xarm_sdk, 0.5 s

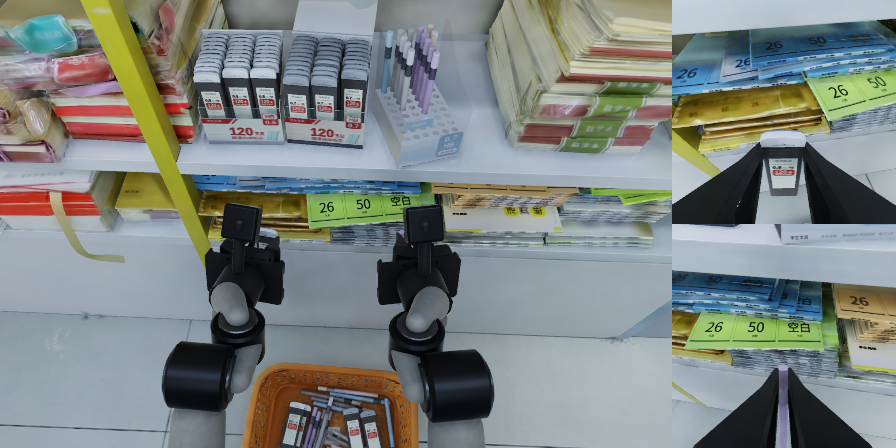R 623 -103 527, 91 15 -39, 16 -99 0, 7. L 623 96 509, 90 -13 -42, -14 -99 0, 32. Base. Camera 275 -24 1078, 56 3 -83, 5 -100 0
right.set_servo_cartesian([623.1, -102.7, 527.2, 179.8, -67.3, 9.5])
right.set_gripper_position(66)
left.set_servo_cartesian([622.7, 95.7, 508.8, -179.5, -65.4, -8.8])
left.set_gripper_position(300)
base.move(0.0, 0.0, 0.0)

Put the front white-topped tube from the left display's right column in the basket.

right.set_servo_cartesian([615.6, -97.6, 475.5, 179.8, -62.8, 10.0])
right.set_gripper_position(19)
left.set_servo_cartesian([614.8, 90.4, 461.6, -180.2, -60.2, -9.1])
left.set_gripper_position(246)
